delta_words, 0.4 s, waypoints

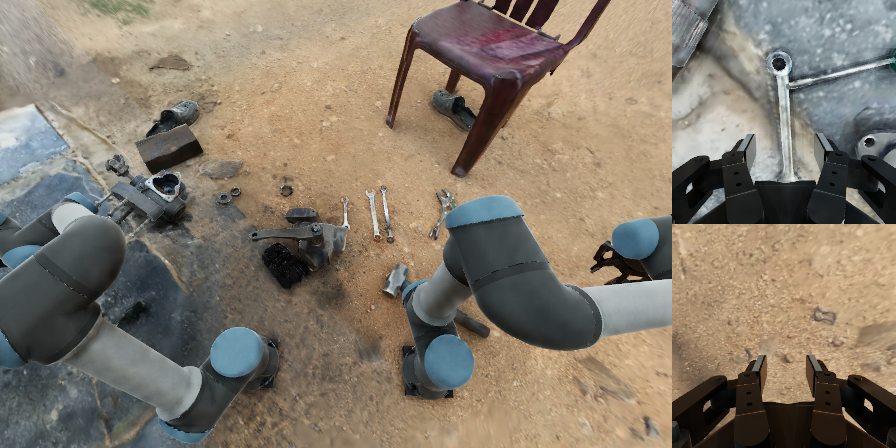R 738 810 320, 0 100 -1, 54 0 -84, 36. L -827 982 397, 0 100 0, -13 0 99, 52. Camera 1072, 2 87 50, 100 -2 0

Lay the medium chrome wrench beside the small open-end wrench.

R right 0 open 1 L left 4 down 27 ccw 3 open 1
